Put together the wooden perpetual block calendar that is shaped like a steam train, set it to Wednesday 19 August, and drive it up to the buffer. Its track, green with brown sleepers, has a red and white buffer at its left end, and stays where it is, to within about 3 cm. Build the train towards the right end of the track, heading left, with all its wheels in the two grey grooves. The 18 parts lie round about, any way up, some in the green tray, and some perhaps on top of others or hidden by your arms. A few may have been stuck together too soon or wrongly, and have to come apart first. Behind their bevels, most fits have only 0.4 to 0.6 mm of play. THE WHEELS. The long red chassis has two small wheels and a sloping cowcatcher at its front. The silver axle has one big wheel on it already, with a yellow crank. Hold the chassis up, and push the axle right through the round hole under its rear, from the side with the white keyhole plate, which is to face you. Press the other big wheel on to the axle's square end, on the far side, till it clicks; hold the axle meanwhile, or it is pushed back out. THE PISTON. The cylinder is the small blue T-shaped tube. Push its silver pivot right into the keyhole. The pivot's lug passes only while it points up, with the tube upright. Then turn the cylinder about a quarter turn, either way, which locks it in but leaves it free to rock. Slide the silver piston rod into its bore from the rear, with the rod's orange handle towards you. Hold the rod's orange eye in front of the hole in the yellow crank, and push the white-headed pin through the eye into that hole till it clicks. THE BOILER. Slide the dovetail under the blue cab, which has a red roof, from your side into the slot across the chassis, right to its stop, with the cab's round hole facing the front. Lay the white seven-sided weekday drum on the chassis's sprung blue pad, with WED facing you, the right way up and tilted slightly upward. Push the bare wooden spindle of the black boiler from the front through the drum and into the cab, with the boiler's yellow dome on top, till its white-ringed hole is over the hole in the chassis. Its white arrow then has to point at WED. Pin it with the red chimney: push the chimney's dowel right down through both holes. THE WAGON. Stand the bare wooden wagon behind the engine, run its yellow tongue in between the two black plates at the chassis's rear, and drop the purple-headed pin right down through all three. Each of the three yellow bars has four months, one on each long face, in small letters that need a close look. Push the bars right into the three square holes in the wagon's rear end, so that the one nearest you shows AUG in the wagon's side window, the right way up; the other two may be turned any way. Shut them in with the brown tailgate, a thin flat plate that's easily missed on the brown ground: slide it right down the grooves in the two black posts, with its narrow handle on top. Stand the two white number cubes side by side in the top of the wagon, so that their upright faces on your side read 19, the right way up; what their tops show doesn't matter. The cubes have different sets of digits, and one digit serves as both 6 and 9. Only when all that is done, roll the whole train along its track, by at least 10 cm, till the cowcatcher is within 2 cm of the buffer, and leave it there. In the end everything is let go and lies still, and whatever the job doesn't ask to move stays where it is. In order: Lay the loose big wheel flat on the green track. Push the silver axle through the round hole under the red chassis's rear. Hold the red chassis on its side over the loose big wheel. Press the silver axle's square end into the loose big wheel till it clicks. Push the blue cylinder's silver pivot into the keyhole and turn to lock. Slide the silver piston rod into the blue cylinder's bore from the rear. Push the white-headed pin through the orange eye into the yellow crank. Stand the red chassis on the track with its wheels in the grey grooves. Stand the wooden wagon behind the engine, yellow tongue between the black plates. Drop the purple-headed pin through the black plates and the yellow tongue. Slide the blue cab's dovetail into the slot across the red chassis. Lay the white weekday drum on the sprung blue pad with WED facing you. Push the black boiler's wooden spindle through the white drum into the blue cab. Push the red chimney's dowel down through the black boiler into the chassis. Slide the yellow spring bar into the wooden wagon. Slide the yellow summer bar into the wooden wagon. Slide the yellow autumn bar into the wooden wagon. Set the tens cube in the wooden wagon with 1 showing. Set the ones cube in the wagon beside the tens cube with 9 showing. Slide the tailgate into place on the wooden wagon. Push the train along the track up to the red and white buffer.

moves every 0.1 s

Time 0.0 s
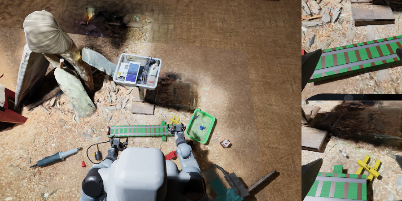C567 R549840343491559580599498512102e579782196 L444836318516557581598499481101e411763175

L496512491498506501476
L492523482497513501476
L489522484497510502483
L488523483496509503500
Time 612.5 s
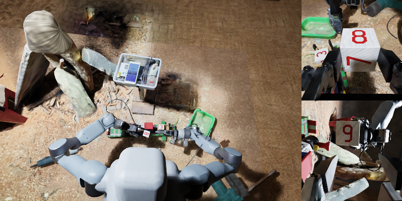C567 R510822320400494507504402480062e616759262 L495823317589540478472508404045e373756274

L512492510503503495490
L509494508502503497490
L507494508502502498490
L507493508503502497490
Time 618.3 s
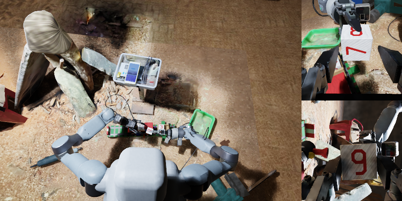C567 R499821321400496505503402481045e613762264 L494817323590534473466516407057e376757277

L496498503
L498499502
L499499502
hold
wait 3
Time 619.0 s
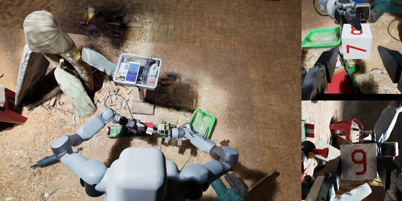C567 R499821321400496505503402481045e613762264 L493816324590534473467516407057e376757277

hold
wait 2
R499500500494504503490 L491497501499498499505
R499499501487508505490 L482494503498495498505
R498501497484510506490 L485498499496489496500
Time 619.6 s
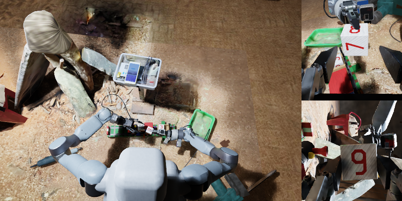C567 R499821322401492514507401492045e613764261 L489814326593531478473515405061e373755274

R498500498485510506490 L496501493494484494500
R498500498485509506490 L501504485493484494500
R499499499485509506490 L500504486493484494500
R499499498485510506490 L501502488493484493500
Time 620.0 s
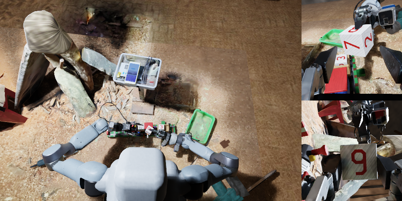C567 R498821322406487530517402512045e614765256 L487815324598521500498508400061e368753263

R498500498485510506490 L500503487493484493500e492500470
R497499498485509506490 L501503487493484494500e494501470
R498499498485509506490 L500503487493483494500
R499499498485510506490 L501502488493483493500
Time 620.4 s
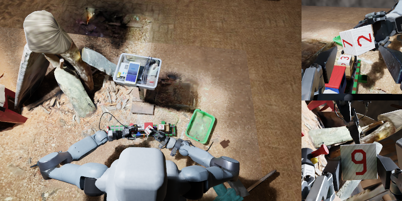C567 R498821323412487546529409529045e615766250 L486816321596514523523499403061e365753253

R498499498485510506490 L501503487493484493500
R497498498486509506490 L501503487493485493500
R497498498486508506490 L500504486493485494500
R498499498491505503490 L501503489495490496500e502506479
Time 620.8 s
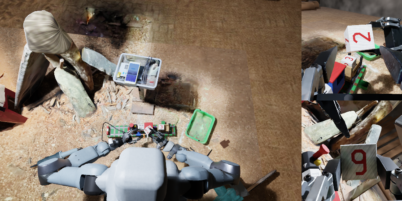C567 R497821322420491559541419542045e615766245 L485817318590508542543488411061e364753246

R499499498491505503490 L502502488495491496500e504508477
R500499501488508505490 L500501494494486494500
R498498498491506504490 L502501492495490495500
R497498497490506504490 L503500493498497498500
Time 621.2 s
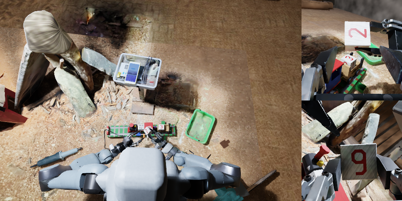C567 R497821323427495568550428548045e615767243 L485818316584506554554480418061e366756239

R498499500487508505490 L501500498
R497498498492505504490 Le502503491
R498498498 Le502502492
hold
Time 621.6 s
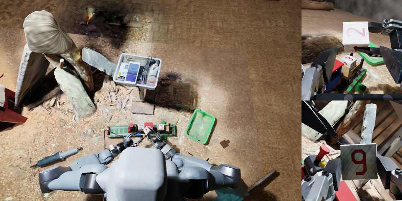C567 R496821322431498572555435552045e615767241 L485818316584506554554480418061e366757237

hold
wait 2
L507501505
L512501511500500498500
L513500514
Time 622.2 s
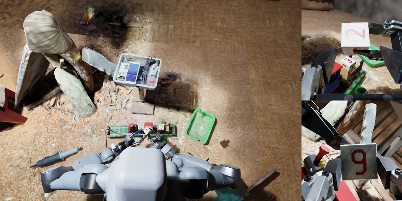C567 R496821323431498572555435552045e615767241 L489818318584505554554479418061e368760237

L510502511
L509501508e509512493
L508500506e509511491
L505500505
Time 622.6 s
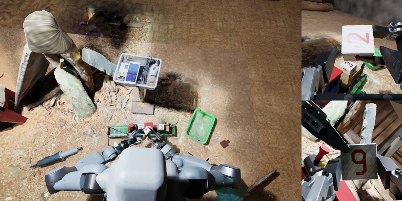C567 R496821323431498572555435552045e615767241 L492819321584505554554479418061e371764236

L504501504
L506501504
L506500505
L505500504e506507495
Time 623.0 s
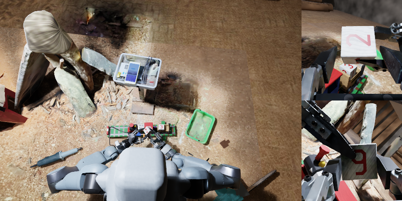C567 R496821323431498572555435552045e615767241 L494819322584505554554479418061e373766236

L502500502e505505494
hold
L500501500499500500460
L500501499499500500460
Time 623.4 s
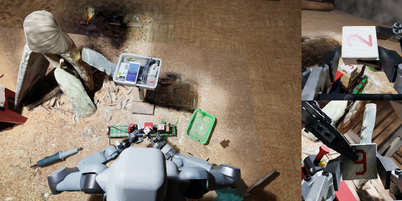C567 R496821323431498572555435552045e615767241 L495819323584505554554479418048e374767235

L500500500500500499460
L500499500500500499460
L500499500500500500460
L500499500500500500460
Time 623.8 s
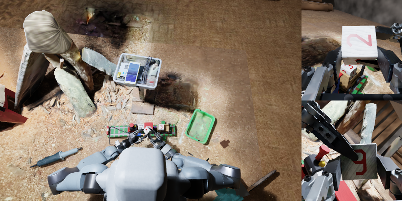C567 R496821323431498572555435552045e615767241 L495819323584505554554478418045e374767235

hold
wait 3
R500500500500500500514
R500500500500500500514
R500500500500500500512
